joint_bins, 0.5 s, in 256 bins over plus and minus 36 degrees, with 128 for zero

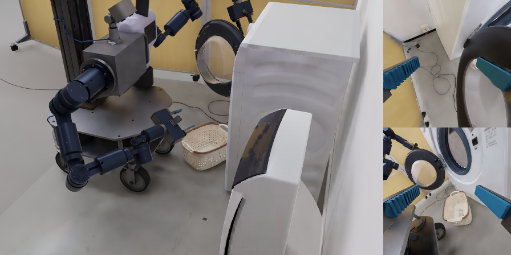R joints 132 -53 21 102 -69 12 -28, 382 -76 452, 34 93 -15, 76 -37 -53, 92. L joints -51 30 26 -60 -115 91 24, 496 637 651, 46 -21 -86, -42 -91 0, 92. Camera 917 -1474 1426, -28 78 -56, 94 34 0

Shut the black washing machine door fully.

128 128 128 128 128 128 128 253 115 107 121 84 140 128 96 255
